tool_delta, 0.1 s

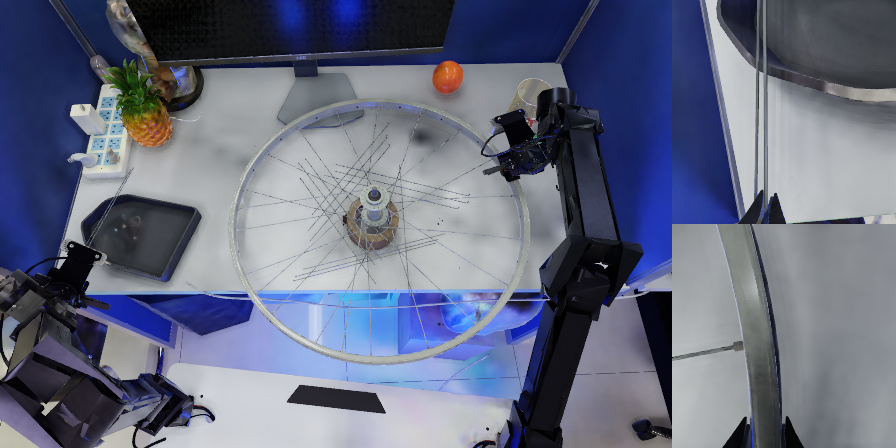R 341 816 486, -10 96 27, 94 0 34, 13. L -552 839 267, -33 71 62, 78 58 -24, 1. Camera 886, -2 91 41, 100 2 0

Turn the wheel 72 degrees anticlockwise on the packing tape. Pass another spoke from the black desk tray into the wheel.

R500500500500500500487 L511495472499500500499
